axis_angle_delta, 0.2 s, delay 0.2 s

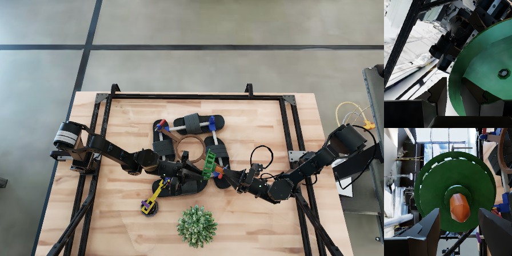R -67 -104 197, 42 91 -1, 0 -1 -100, 34. L -82 -17 225, -20 -98 9, 82 -22 -52, 13. Camera -294 14 1054, 43 0 -90, 1 -100 0

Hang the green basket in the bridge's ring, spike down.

right position: -1.1 -2.4 0.0; rotation: -0.04 0.66 -0.75 0.3; gripper: 3.6
left position: 1.4 0.3 -0.7; rotation: 0.96 -0.26 0.06 11.7; gripper: 0.0
